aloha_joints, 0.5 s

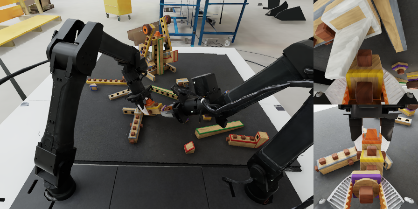R joints 37 86 26 24 -23 -15, 269 -27 118, 42 74 -52, 86 -50 -2, 31. L joints -23 125 90 -59 30 -81, 324 47 75, -27 -44 -86, 85 -53 0, 31. Camera -218 11 557, 77 0 -64, 1 -100 1
[-0.395, 2.174, 1.568, -1.034, 0.527, -1.405, 0.35, 0.651, 1.495, 0.456, 0.413, -0.405, -0.259, 0.34]

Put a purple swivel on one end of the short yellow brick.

[-0.395, 2.174, 1.568, -1.034, 0.527, -1.405, 0.21, 0.656, 1.499, 0.475, 0.414, -0.378, -0.259, 0.22]
